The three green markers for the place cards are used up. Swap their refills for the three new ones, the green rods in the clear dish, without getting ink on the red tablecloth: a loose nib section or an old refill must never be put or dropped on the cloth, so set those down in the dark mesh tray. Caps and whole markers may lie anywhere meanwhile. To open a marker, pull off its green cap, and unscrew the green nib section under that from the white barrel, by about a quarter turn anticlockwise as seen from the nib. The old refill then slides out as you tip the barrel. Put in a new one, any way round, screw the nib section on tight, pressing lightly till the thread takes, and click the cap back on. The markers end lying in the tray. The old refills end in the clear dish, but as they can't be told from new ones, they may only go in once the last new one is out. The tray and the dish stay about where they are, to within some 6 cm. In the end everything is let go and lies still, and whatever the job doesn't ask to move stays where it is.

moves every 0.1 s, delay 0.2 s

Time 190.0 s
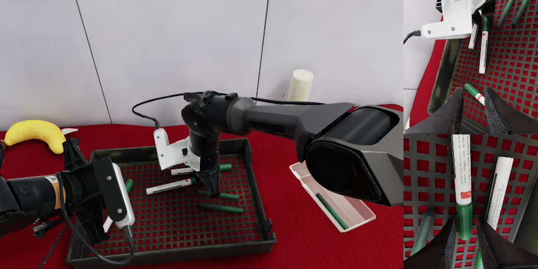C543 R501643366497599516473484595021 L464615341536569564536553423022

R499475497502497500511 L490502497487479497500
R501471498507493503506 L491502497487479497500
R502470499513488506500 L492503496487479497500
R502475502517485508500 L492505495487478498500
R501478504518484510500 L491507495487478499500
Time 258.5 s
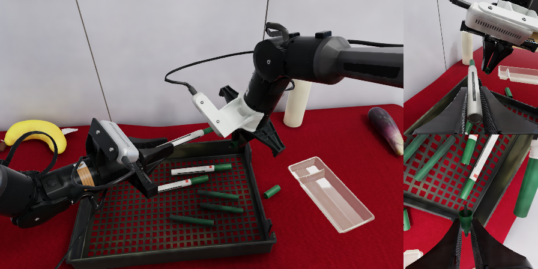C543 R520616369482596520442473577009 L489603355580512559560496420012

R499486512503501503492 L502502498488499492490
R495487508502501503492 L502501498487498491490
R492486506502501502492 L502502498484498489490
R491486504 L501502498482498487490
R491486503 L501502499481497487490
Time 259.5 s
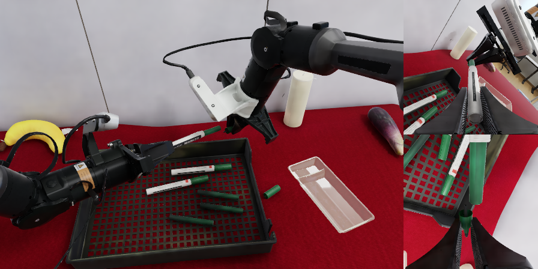C543 R517612375479595524445468578009 L489603354579512560554439442012

R497490501 L501502498447492461490
R497490501 L502501498464495473490
R498490501 L501501498481497487490
R498491501 L502501498494500497490
R499493501 L502501498
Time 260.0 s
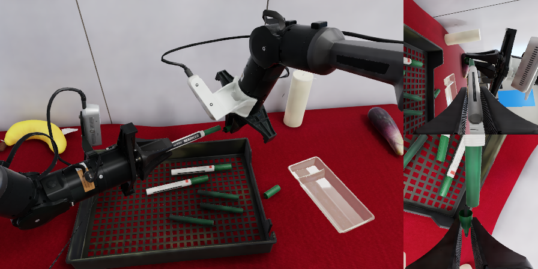C543 R517612375479595525446468578009 L489603354577513562518402498012

R499494501 L501501499
R500496501 L501501498
R500497500 L501501499
R500497500
hold
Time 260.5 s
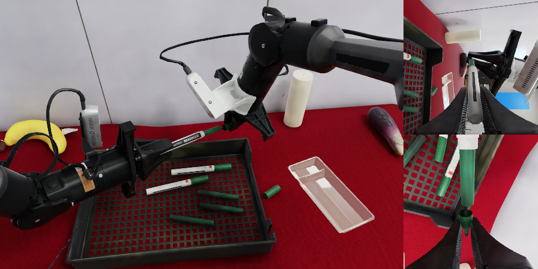C543 R516611375479594525446467577009 L489603354577513562517401500012

hold
hold
hold
hold
hold
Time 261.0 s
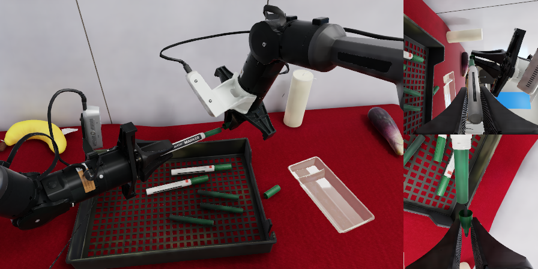C543 R516610375479594526446467577009 L489604354578514562518402500012

R494500495499501501492
R489499489498503501492
R482498485
R480498483
R486499487
R489499489
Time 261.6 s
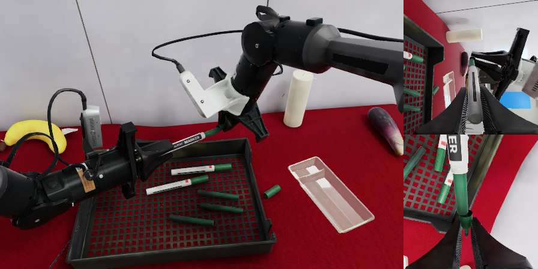C543 R512609372478594525448467579009 L489604354578514561518402500012

R491499491
R490500491
R492500492
R493500494
R492500494
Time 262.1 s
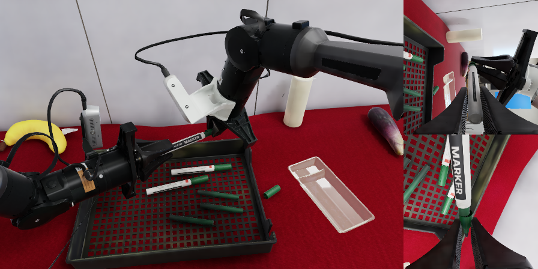C543 R507608368479595525448468579009 L489604354577514562518402500012

R492499495
R492499495
R491499494
R492499495
R492499495
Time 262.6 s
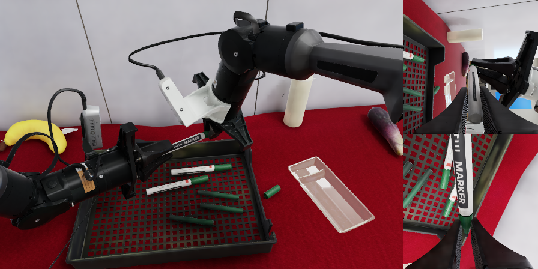C543 R506608366481595526448468579009 L489604354577515562519402500012

R492499495 L501499499517503512490
R492499495 L501499500534505524490
R492499495 L500499500546508534490
R492499496 L501499499550508537490
R493499496 L500500500551508538490
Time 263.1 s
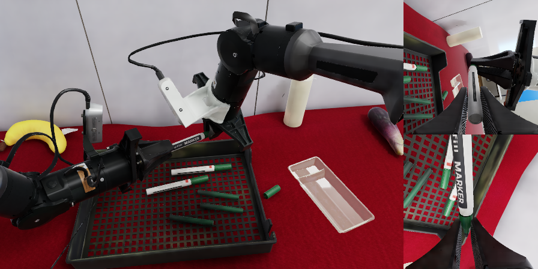C543 R506608366481595526448468579009 L489604354578514561534408478012

R493499496 L500500500552509538490
R494500496 L500500500551508538490
R494500496 L500501500551508538490
R495500496 L500501500551508538490
R497501497 L500501500550508537490
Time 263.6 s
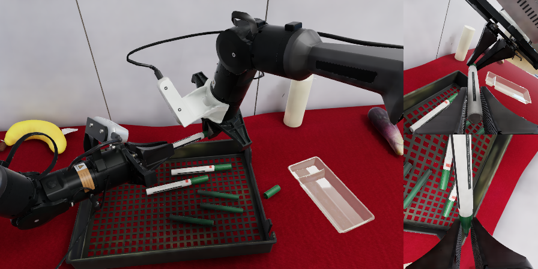C543 R505608366481595526448468579009 L489603354580513559560475424012

R499501498 L500501501550508537490
L500501501550508537490
L500501501550508538490
L500501501550508538490
L500501501551508538490
